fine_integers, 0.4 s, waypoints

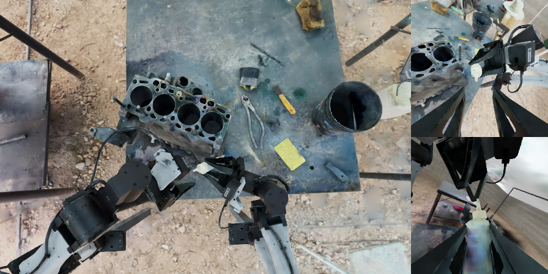R 252 -130 345, 37 92 12, 75 -37 55, 35. L 230 -75 387, 20 -73 -65, -83 -48 29, 48. Camera 226 -127 981, 17 -1 -99, -5 -100 0
25227,-13038,34483,-11635,-14248,-19731,3474,22964,-7501,38744,21485,-10577,7245,4752

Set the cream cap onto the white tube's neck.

25223,-13041,34524,-11637,-14247,-19733,2398,23166,-5549,41299,21244,-10186,7905,4794
